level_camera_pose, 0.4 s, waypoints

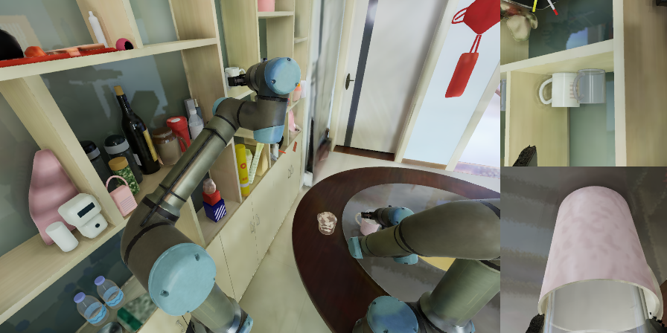R 538 829 745, 14 71 69, -98 0 19, 67. L -26 148 786, -30 17 94, -95 0 -31, 87. Camera 977, -5 55 84, 100 9 0
R634707436514571569402500519067 L494537446470517594405500469087

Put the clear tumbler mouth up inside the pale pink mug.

R634708436514571569402500519087 L493537446470517594405499469088
